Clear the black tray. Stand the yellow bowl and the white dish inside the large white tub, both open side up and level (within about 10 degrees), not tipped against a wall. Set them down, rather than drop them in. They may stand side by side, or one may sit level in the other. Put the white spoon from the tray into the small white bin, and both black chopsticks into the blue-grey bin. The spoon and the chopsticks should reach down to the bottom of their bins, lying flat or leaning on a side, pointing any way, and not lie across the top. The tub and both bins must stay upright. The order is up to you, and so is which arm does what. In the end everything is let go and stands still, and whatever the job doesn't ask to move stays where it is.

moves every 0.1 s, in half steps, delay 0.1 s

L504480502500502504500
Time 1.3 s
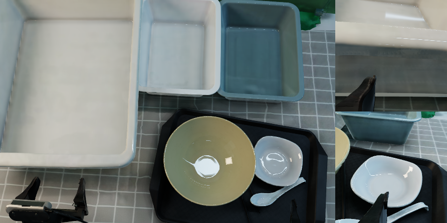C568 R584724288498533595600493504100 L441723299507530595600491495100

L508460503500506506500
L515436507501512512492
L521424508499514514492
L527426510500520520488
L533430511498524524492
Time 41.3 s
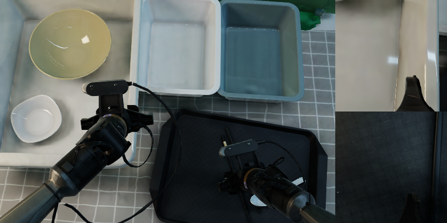C568 R547751308491595529596500530055 L477706334499582557600497506033

R506518504
R506518504
R506520504
R506518502
R500500500500500500500
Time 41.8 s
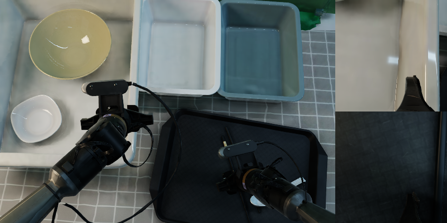C568 R546753309490595530596500530054 L477706334499582557600497506033

R500500500500500500500
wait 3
R504500500
R502500500500502500460
R502500500500500500460
R502500498500500500461
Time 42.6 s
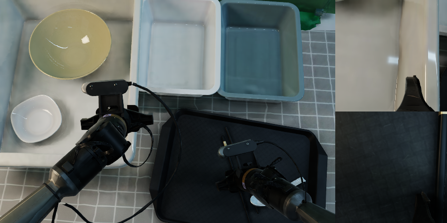C568 R546753309490595531596500529030 L477706334499582557600497506033

R502500498500500500480
R502500498500500500491
R502500498500500500491
R502500498500500500491
R494498496
R488496495
R485484493
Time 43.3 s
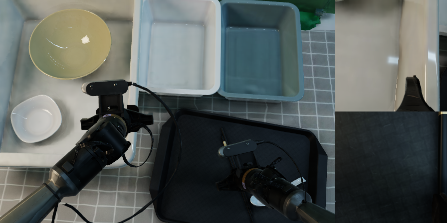C568 R546753309490595531596500529010 L477706334499582557600497506033

R483470493
R488444497
R490420501
R490400503
R488388501
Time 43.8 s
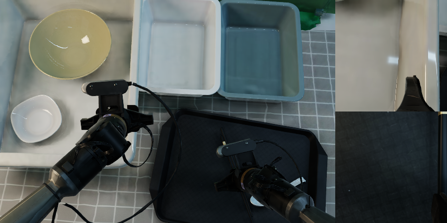C568 R545746308492595529596500528010 L477706334499582557600497506033

R490398499
R492412497
R494444498
R494466500
R494482500
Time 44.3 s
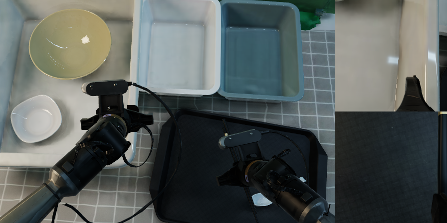C568 R544731307492595529596500528010 L477706334499582557600497506033

R492484503
R492484503
R492484505
R494488504
R496492502
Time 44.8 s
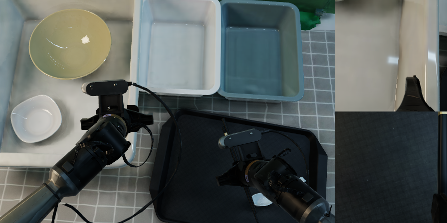C568 R544729307491595530596500529010 L477706334499582557600497506033

R498496500
hold
hold
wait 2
R503490518
R507480536504498502491
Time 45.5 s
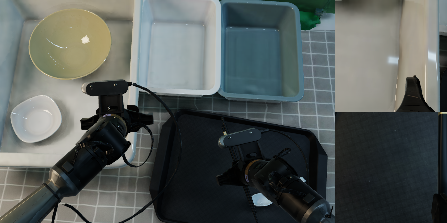C568 R543728308490595530596500529010 L477706334499582557600497506033

R511472559506496502491
R518474573506498502491
R515484561
R515488563504498500491
R515488569504496502491
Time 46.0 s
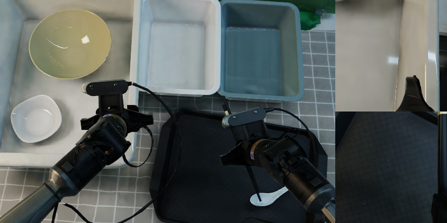C568 R544721319487593536595501532010 L477706334499582557600497506033

R518486579506496502491
R519486585506496502491
R517488587506496502491
R517490587506496502491
R519492587506498504491
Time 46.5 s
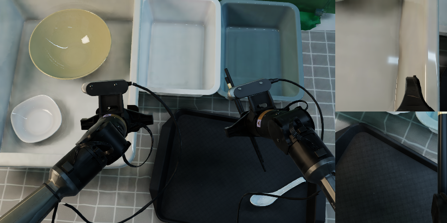C568 R546716335484590540594501535010 L477706334499582557600497506033

R519492587506498504491
R519492587506498504491
R519492587506496502491
R519492589506496502491
R519492589506496504491
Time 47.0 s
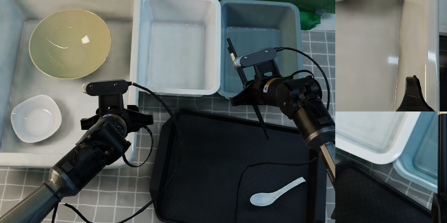C568 R549712353480587546593501538010 L477706334499582557600497506033

R521494589506498504491
R521496589506498504491
R523498585506498504491
R525506584508496503491
R529512586508496503491
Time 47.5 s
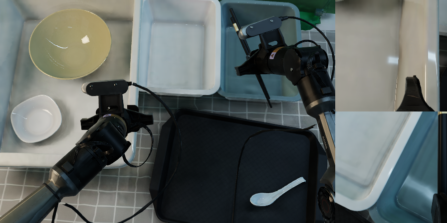C568 R551709371477583550591501541010 L477706334499582557600497506033

R530516582506496504491
R532530578504498504491
R534542574504498504491
R531542560
R528560548
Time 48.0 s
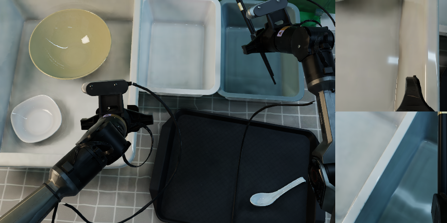C568 R556712387473580554590501544010 L477706334499582557600497506033

R525574538498500500491
R518566529
R514572521498502498491
R511576513496504496491
R509574509496504496491
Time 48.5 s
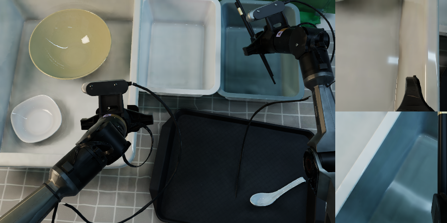C568 R558725392473581552589501545010 L477706334499582557600497506033

R506580504492504495491
R504576502492504495491
R504568502492504495491
R502556502494504494491
R502548502494504494491
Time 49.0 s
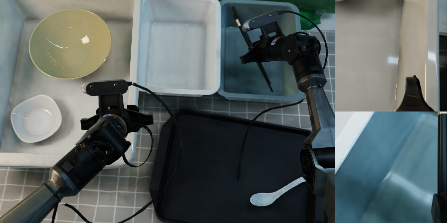C568 R559737392475585547590502544010 L477706334499582557600497506033

R504542504494504496491
R504538504494504496491
R504534504494504496491
R504528502494504498491
R504528502494504498491
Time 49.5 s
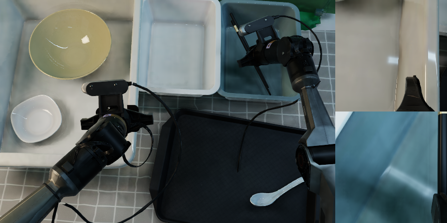C568 R559743392478587544590501544010 L477706334499582557600497506033

R504528502494504496491
R504528500492504497491
R504524500494502496491
R504518498
R504514500
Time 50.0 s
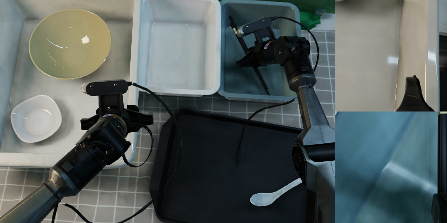C568 R559746392479588542590501543010 L477706334499582557600497506033

R504512500
R504512500
R504512500
R504510500
R502508500
hold
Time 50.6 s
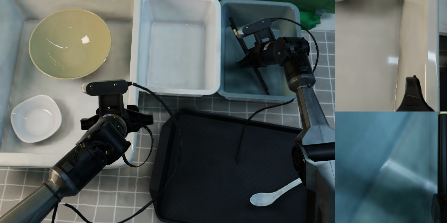C568 R559747392480589541590501543010 L477706334499582557600497506033

hold
hold
hold
R500500500500500500521 L519506492500506500500
R500500500500500500521 L539510485500512500500
R504486496502502502516 L562518475500520502500
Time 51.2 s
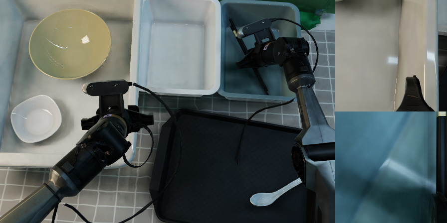C568 R559747392480589541590501543022 L478705333500582557600497505033

R510474493 L576526470498524502500
R510472493502504502500 L562528475498520502500
R513456491506504502500 L564530475498520504500
R519448485506506502500 L570532473498522504500
R525444482506508502500 L578532468498526504500
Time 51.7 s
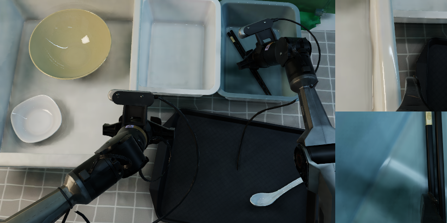C568 R559744390480589541591501542030 L491708328508581557599497490033

R535436481508510501500 L582534468498528502500
R542432477508510503500 L584532467498528502500
R546430474508510503500 L584532467500528502500
R548428470508510501500 L584530467500528504500
R548428466508510503500 L586530467500528502500
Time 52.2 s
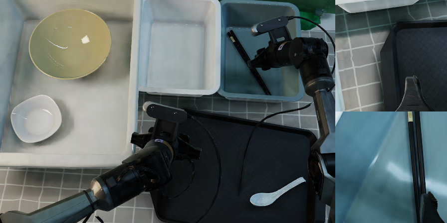C568 R565732384482588544593500538030 L507714322517582554596498472033

R547430464508508503500 L586530467500528502500
R548434466508508503500 L586530467500530502500
R544438469506508502500 L588530465500530502500
R542440471506506502500 L588530465500530502500
R536450471504504502500 L587532463500530502500
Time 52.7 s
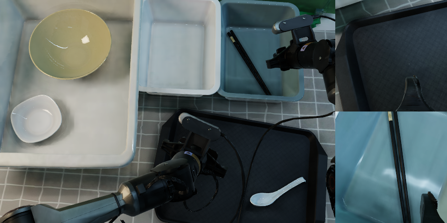C568 R574719378483586549595500532030 L523719316527582550589500454033

R532460471502504502500 L587532463500530502500
R528466474 L585532461500528502500
R519478481 L585534459498528502500
R511488485 L585534459498528502500
R505496490 L585534459498530500500
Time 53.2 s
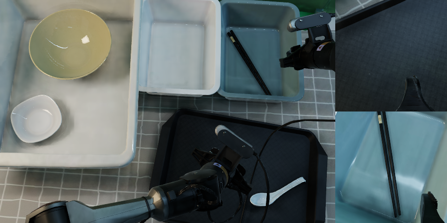C568 R579712375485585551596500529030 L540725310535582545578501437033

R503498492 L585534457498530500500
R503498492 L585536457498530500500
R503496492 L583534457498528502500
R504496494 L556526468498520502500
R502498496 L550522470498518502500
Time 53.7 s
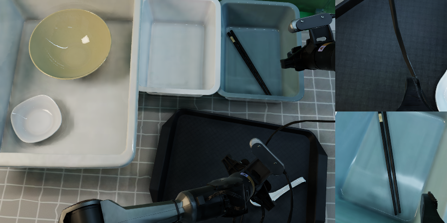C568 R579712374484585551595500530030 L556732303542583537564502423033

L546520472498516500500
L548522472498516500500
L544522473498514500500
L532516477496510500500
L527514480496510500500
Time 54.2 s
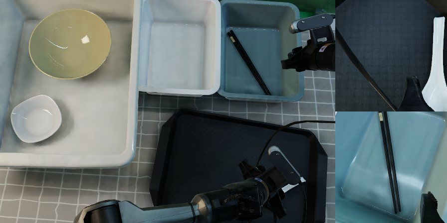C568 R579712373484585550595500530030 L564735300545583533556503417033

L523512480498508500500
L523512482498508500500
L523512480498508500500
L523512482498508500500
L521512482498506500500
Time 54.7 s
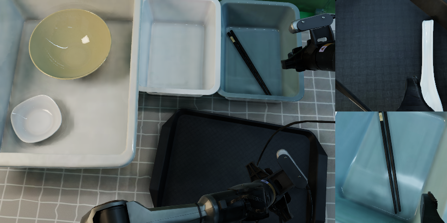C568 R579712373484585550595500530030 L568737298546583531552503414033

L517510483
L511508485
L507506487
L505506488
L505508490
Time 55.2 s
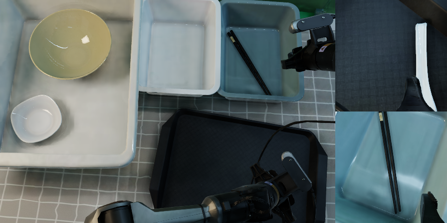C568 R579712373484585550595500530030 L570737297547583530550503413033

L503506490
L502504494
hold
hold
hold
